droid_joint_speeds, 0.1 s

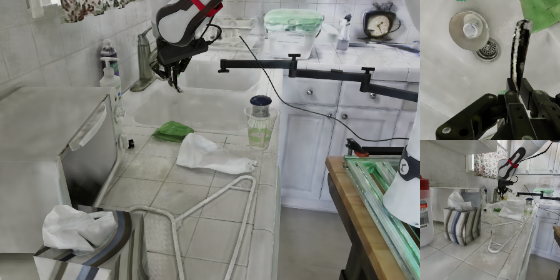R joints -9 34 -26 -97 -5 140 32, 596 -425 330, 2 -36 -93, 86 49 -17, 14. Camera 453 636 673, 2 -89 -46, -100 -2 0

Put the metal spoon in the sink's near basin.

[-0.28, 0.70, 0.06, 0.66, 0.18, -0.04, 0.20, 1.00]
